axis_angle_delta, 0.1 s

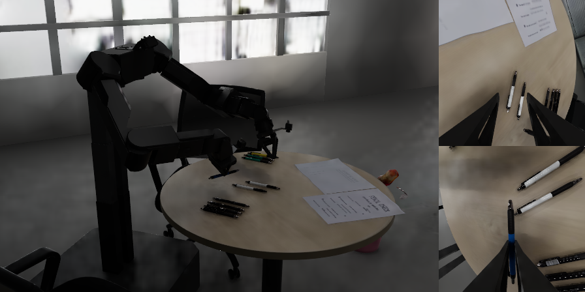R 426 -67 73, -4 42 -91, 81 -52 -27, 10. L 577 63 113, 40 -34 -85, 8 -91 40, 47. Camera 993 -1665 797, -32 88 -34, 94 34 0

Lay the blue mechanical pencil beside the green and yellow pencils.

right position: 1.4 1.4 0.6; rotation: 0.35 0.32 -0.88 9.6; gripper: 0.4
left position: -2.5 -0.1 0.5; rotation: -0.91 -0.07 0.40 9.0; gripper: 4.8
